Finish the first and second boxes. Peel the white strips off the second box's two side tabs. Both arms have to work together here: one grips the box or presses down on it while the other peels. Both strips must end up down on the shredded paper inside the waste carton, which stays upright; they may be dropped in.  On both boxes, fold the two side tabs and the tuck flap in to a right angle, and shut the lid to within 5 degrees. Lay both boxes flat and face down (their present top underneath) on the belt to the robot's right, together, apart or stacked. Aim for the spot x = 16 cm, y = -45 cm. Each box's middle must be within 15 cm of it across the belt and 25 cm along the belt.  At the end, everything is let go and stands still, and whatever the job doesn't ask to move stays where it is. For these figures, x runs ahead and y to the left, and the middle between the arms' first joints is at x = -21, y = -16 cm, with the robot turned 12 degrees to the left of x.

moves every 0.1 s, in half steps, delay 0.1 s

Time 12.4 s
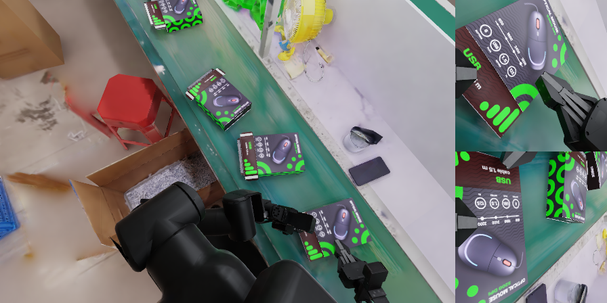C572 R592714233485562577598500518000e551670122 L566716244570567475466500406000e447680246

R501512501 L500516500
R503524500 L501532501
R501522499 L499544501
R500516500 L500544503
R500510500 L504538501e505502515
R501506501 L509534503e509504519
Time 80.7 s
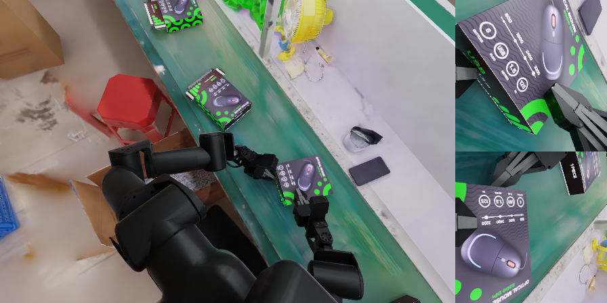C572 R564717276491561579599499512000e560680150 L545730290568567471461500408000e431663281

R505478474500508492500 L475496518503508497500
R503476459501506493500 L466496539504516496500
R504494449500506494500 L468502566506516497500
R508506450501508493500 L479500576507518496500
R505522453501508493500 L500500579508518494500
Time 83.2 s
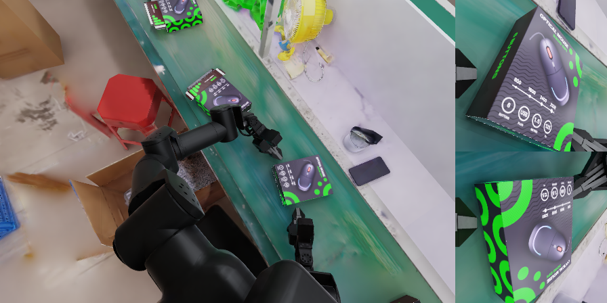C572 R566729261514562577598483495000e551677136 L554730311562563454432515428000e453666292

R497500521 L503498476
R498498514 L502496483
R499496510 L500494489
R499490507 L501488484
R500484506 L503484479
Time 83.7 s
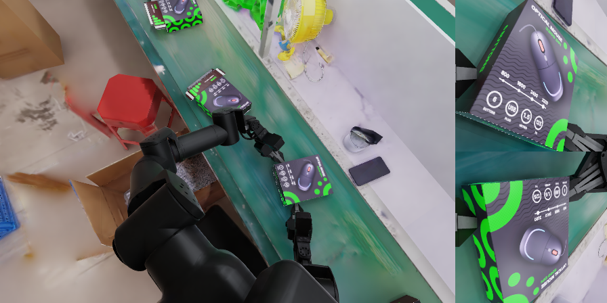C572 R566729264515563576598483495000e551678139 L555729307562564454432515428000e451667291

R511484491503496500500 L513488463499500499500
R522484477503494500500 L522492447
R536486449501494501500 L532492418499498499500
R547486432501492501500 L542492399496494499500
R554490422503490500500 L543490387494496497500
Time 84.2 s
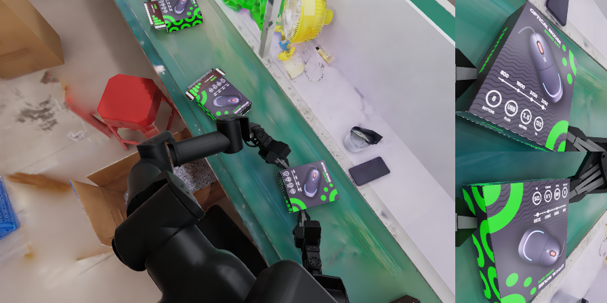C572 R572727256512563576599483499000e555674132 L560727299564565459436515425000e449668288

R554490422504490498500 L541490388496498496500
R552490420504490498500 L540490387497498494500
R548490419504490498500 L540490387496498493500e509532440
R547492418504492498500 L538488383494498492500e510532436
R544490418506490497500 L537484384494496492500
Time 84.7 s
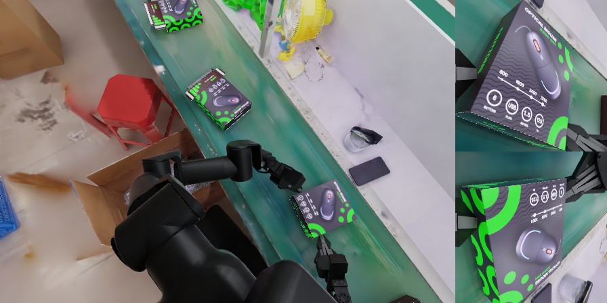C572 R586725235506561579598481507000e563660113 L570726276569563464442518421000e450675277

R538484415508490494500 L531478381494500489500
R535482412510492493500e495438452 L527474377495502485500
R517470414517490491500e480442454 L511462382495508476500
R504458416524492486500 L500450383493512469500
R482444431530492482500 L481436400496518458500
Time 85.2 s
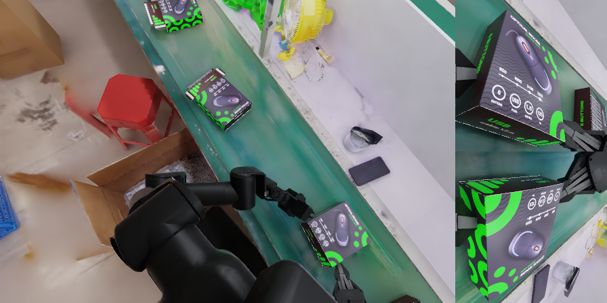C572 R595719213504551586595472512000e564645101 L577720254578552465447526419000e449678266

R468434443537490477500 L467426412497524451500
R459420462544488476500 L467440439497524462500
R459416473546490474500 L473454456499522472500
R470428486539490476500 L479454467499520472500
R484442493530490479500 L481454471499518472500e500498506
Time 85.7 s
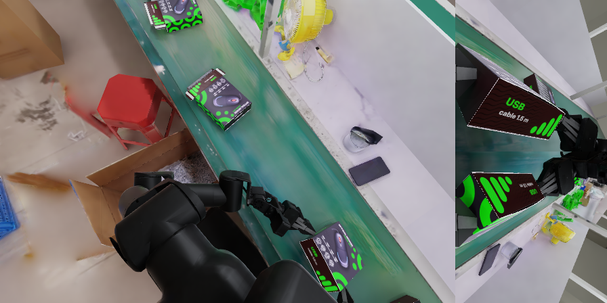C572 R588701201504516599585448505000e556640097 L571705241585523452447546428000e442676266

R496460502513492501500 L485448475500520470500e509502508
R497478503497492521500 L489444479503522467500
R486488503491486530500 L495456487494516492500
R480494504490484534500 L500474489485512516500
R483498503489486536500 L497478486481512523500
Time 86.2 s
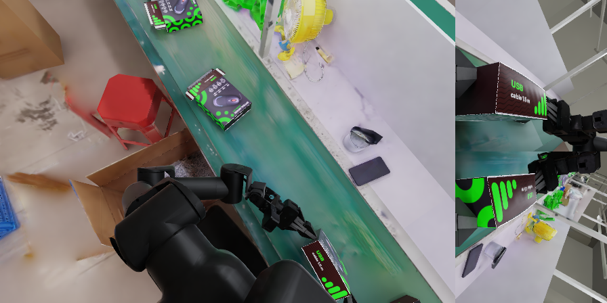C572 R588693201497511599590458508000e562636096 L569696238580510440445551435000e444675270

R482500502489486536500 L497482486478512526500
R483500503490486537500 L495486485476512529500
R486500503491488539500 L497488483476514529500
R486500503493488537500 L497490483477512528500
R485502505493488537500 L498490485474512528500
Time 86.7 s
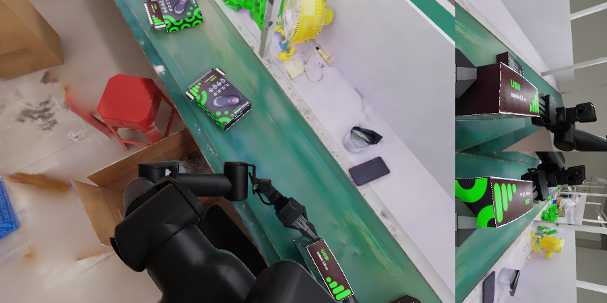C572 R587694200483517597598493518000e576628098 L569695238570518431429519433000e445675273

R489502506494490533500 L497492486473510526500
R492500509497492530500 L501490487473508526500e520508494
R493498507498496517500 L501492487474508525500e521510492
R493494507 L505492488475508521500
R492492506e496504499 L504492487486506509500
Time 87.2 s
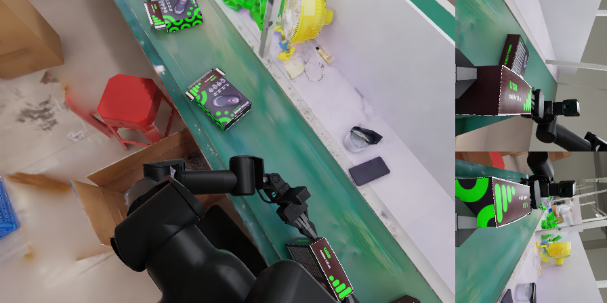C572 R587696201475517595596517522000e583626101 L568696238561518423424484437000e449676274

R492492506 L501490487
R493492504 L498490485
R493490504 L498490485
R495490506 L498490485
R495492506 L498490485
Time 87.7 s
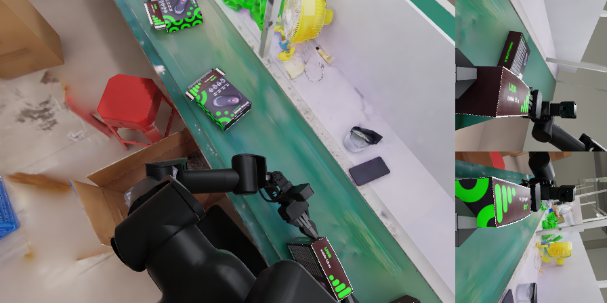C572 R587696201475517595596517522000e582626101 L569696238560518422424480438000e451676274

R495492506 L498490485
R495492506 L498490485
R503504508496496516500 L505502491489502515500
R513514512488498533500 L514514497480502530500
R526510519494498519500 L530506503486502517500
R531502523 L537500510
R539502525 L539500509
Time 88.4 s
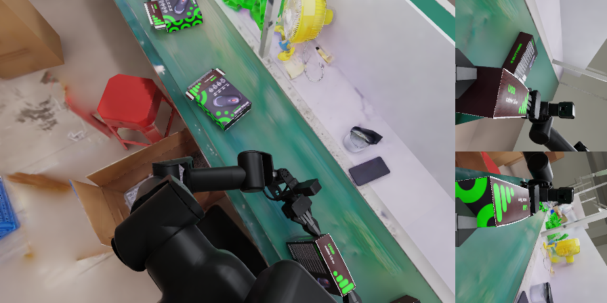C572 R590699203471519594592532522000e585627102 L573699240558520421429465439000e457677275

R542504525 L538502506
R552506529498500496500 L548504510501502499500
R562508533497502492500 L557506515504502498500
R569514537489504482500 L564514519515502495500
R571522538485506475500 L570522522524500495500
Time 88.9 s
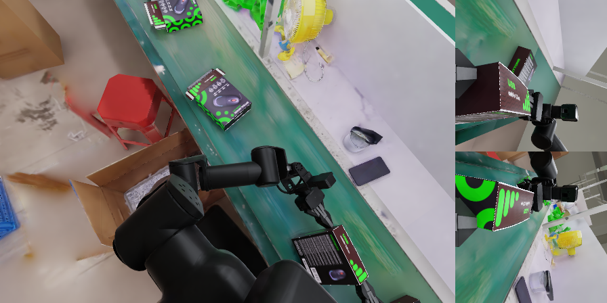C572 R603703209473524593594529519000e585634105 L585703247558523422429468437000e470678277

R568528539482506472500 L569530520527498495500
R565534539482508472500 L567536519527496495500
R556538533483510474500 L557542515524496495500
R549542529486512476500 L550548511524496495500
R538546524487512479500 L538552506523494496500
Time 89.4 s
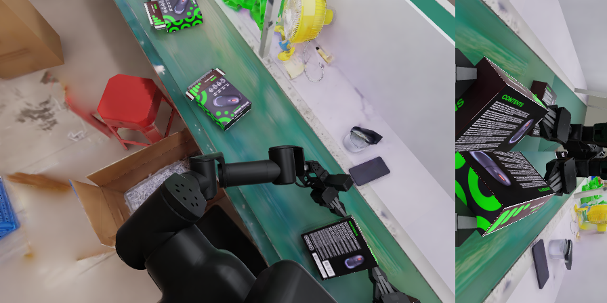C572 R620714216490546588599507508000e588639110 L602714255563540434432488428000e483676278

R533548523487512482500 L533552503523492496500
R522542518490510485500 L523546499518494498500
R515534516492510488500 L514540494513496498500
R509524508497506494500 L508528494e512492508
R507516501 L501520496e510490515
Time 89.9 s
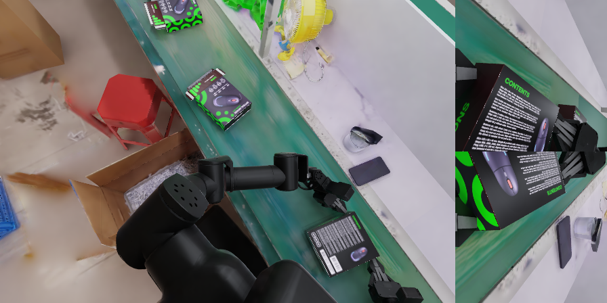C572 R627726219506556582600493498000e586646114 L608726259569549446437503422000e488675276

R507504496 L494510503
R510500490 L492504509
R513488480 L489488520
R516478471 L485476527
R510458477 L484458529
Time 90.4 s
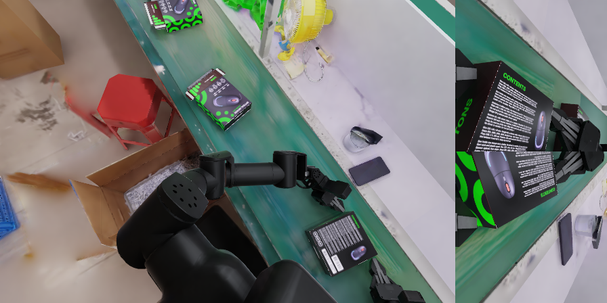C572 R629726217506556583600493497000e587645113 L607727261568549446436503423000e488674280

R507446484 L481450526
R505438480 L470436529e456488538
R503436473 L459428533e446484540
R502440466499498499540e536396490 L447430533501500499540
R497450465497498500540e504430481 L442432530500500500540
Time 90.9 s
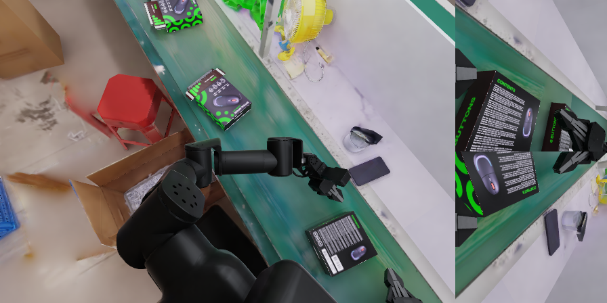C572 R632711211507555583600493496005e591629108 L600712269568549446437503423005e478671288

R495474473496498502540 L464462518500500500540
R499470463499500501531 L462462517501500499531
R503454453500500500519 L440452521500502500519
R508450445500502500509 L435448529500500500509
R511450444 L440456523
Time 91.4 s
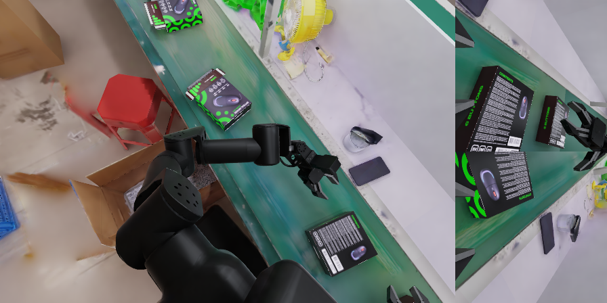C572 R631700202505556583600493499059e584622101 L587700275568549446436503423059e465667294

R507472466 L465476511
R505492488 L489492503
L497500497
hold
hold
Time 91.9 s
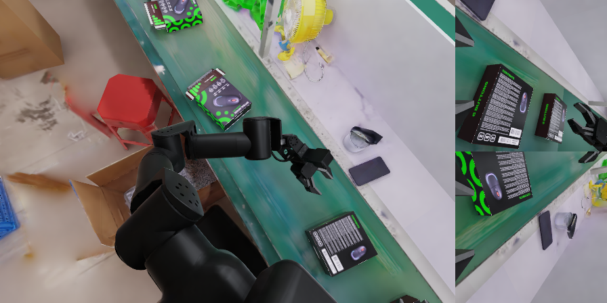C572 R632695196506555583600493498060e577622097 L581695277568549446437503423060e459665296

hold
hold
hold
hold
hold
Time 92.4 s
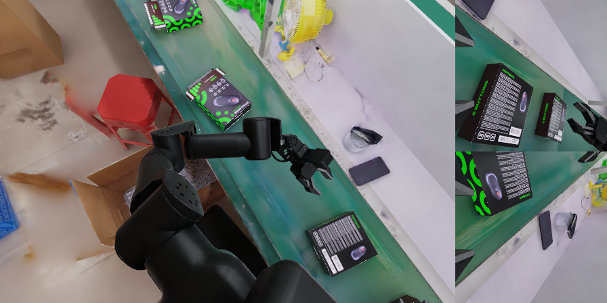C572 R632695196506556583600493498060e577622097 L581695277568549446436503423060e459665296

hold
hold
hold
hold
hold
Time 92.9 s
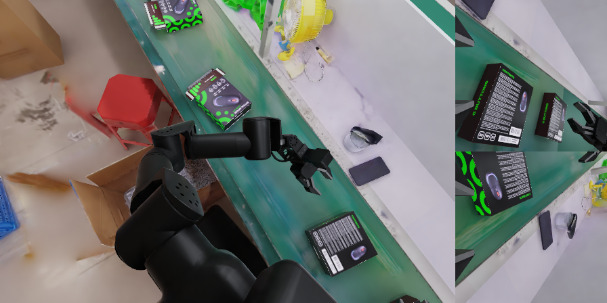C572 R632695196506556583600493498060e577622097 L581695277568549446436503423060e459665296

done
